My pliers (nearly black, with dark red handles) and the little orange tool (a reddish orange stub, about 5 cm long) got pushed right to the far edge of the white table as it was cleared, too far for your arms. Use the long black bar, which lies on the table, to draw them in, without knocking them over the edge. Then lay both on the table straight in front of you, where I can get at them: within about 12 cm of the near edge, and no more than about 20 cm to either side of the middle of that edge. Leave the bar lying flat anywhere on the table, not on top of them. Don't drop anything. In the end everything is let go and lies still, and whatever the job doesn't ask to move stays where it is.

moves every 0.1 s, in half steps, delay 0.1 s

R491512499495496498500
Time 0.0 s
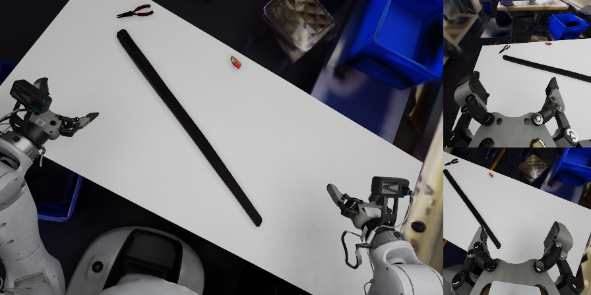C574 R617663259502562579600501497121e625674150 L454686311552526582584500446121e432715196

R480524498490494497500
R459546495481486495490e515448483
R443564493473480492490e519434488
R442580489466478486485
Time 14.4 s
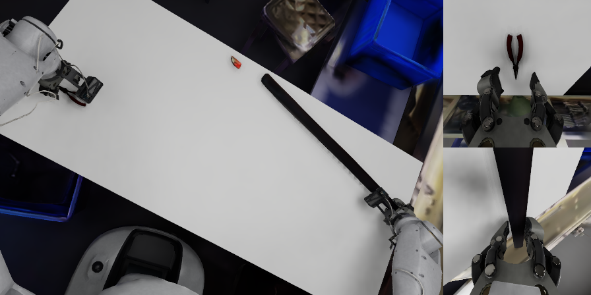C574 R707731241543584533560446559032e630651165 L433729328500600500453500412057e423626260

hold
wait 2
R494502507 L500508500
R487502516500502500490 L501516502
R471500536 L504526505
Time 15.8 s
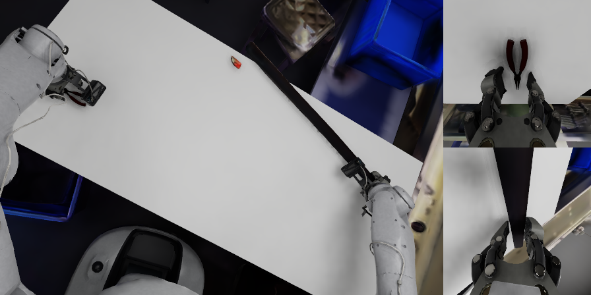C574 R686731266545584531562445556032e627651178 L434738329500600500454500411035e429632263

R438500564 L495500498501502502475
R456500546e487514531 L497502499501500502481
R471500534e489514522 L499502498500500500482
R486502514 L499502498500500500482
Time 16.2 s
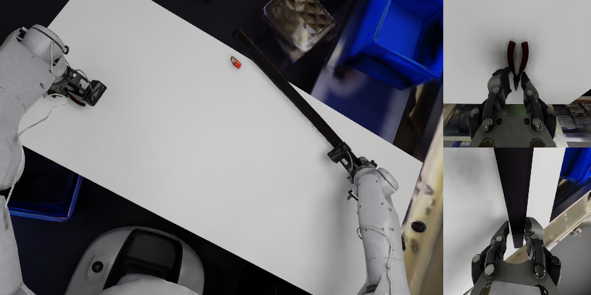C574 R675731277545584532562445557032e624652185 L434738329500600500453500412019e432631263

R495502504 Le512498502
Le512498502
hold
hold
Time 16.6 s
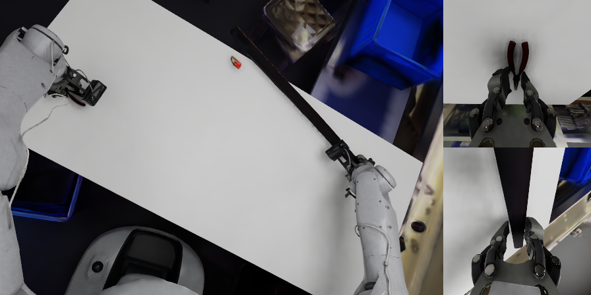C574 R674731278544584532562445557032e624653186 L434738329500600500453500411019e433631264

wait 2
R499500498498498501490 L499492498
R498500496 L501484497
R499500492499494498490 L514466488
R497498488499490498490 L526452479
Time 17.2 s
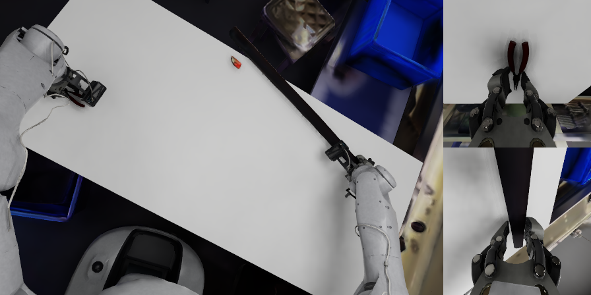C574 R673731278544584533561446558032e624653185 L434736327499600500453499412019e433626262

R495500483497488499490 L548446459
R495498483497488499490 L560448445e523414471
R494498481498486501490 L574458433e535420469
R494498481498486501490 L572468427
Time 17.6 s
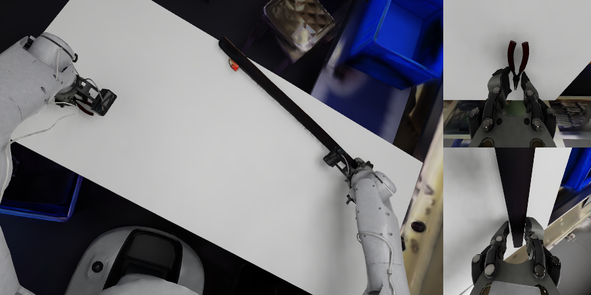C574 R672732275541584536555446564032e626652180 L446727316500600500454500411019e435613258

R496500480496486502490 L574482422
R494500481494486502490 L579490423
R494500479494486502490 L580494422
R492498480494486502490 L580496422
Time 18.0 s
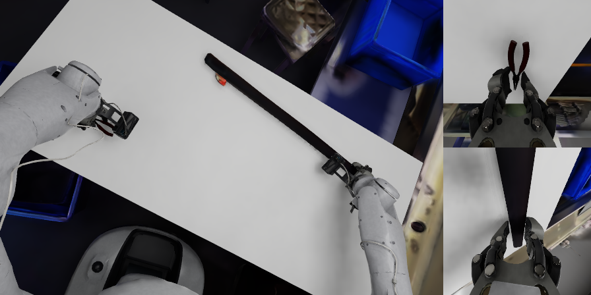C574 R670732271536586537549449570032e627651176 L459725302500600500454500411018e441603253

R494500479493486503490 L578496421
R494500479491484504490 L578496421
R494500479489486505490 L578496421
R494502479487486505490 L579498423e531484481
